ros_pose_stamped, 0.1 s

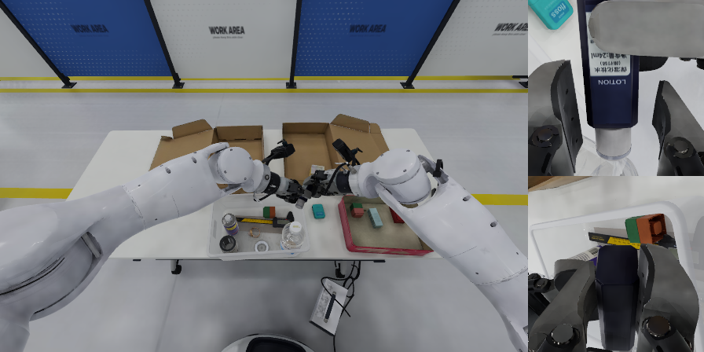R 543 -99 172, 39 61 -69, -21 -67 -71, 23. L 509 -79 172, 8 -78 -62, -42 -59 69, 42. Camera 214 24 682, 58 2 -82, 1 -100 -1
right_pose: {position: {x: 0.5425, y: -0.0990, z: 0.1721}, orientation: {x: -0.902, y: 0.173, z: -0.147, w: 0.367}}
right_gripper: {position: 0.0226}
left_pose: {position: {x: 0.5088, y: -0.0788, z: 0.1717}, orientation: {x: 0.883, y: -0.175, z: 0.129, w: 0.416}}
left_gripper: {position: 0.0419}

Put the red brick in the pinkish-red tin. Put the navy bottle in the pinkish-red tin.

right_gripper: {position: 0.0166}
left_pose: {position: {x: 0.5097, y: -0.0751, z: 0.1725}, orientation: {x: 0.884, y: -0.173, z: 0.129, w: 0.415}}
left_gripper: {position: 0.0444}
